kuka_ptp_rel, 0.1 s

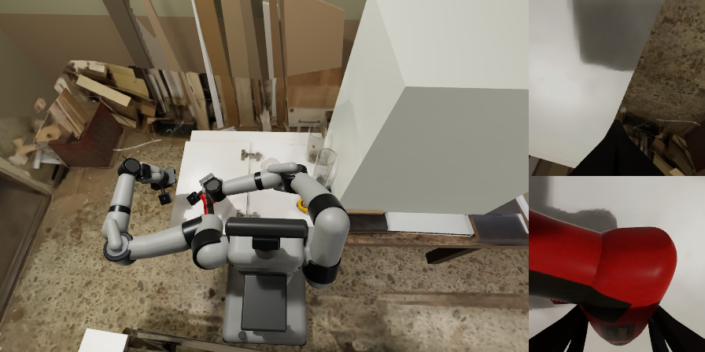R joints -55 -19 -93 -81 -19 60 -60, 322 237 60, 20 5 -98, 77 62 19, 48. L joints 38 87 52 -110 -42 -73 -42, 335 419 93, 19 -10 -98, -27 95 -15, 0. Camera -189 -4 1196, 46 2 -89, 4 -100 0

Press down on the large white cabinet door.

R: PTP_REL {A1 0.13, A2 -2.76, A3 -2.21, A4 3.42, A5 -2.87, A6 -1.23, A7 -3.31}
R: GRIP(2.6)
